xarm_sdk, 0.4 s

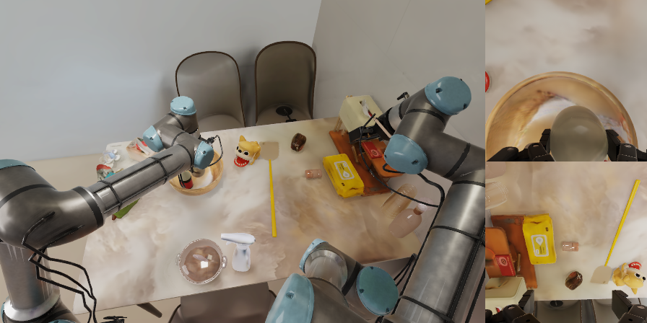R 370 -480 431, 47 0 -88, 2 100 1, 88. L 565 56 166, 0 0 -100, -71 70 0, 62. Camera -121 -24 1020, 62 -10 -78, -16 -99 0
right.set_servo_cartesian([370.5, -479.5, 431.1, 179.3, 27.8, 178.7])
right.set_gripper_position(850)
left.set_servo_cartesian([565.0, 56.0, 165.9, -179.9, -0.1, -134.8])
left.set_gripper_position(606)

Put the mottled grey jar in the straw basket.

left.set_servo_cartesian([564.2, 56.4, 145.5, -179.9, -0.1, -134.7])
left.set_gripper_position(218)
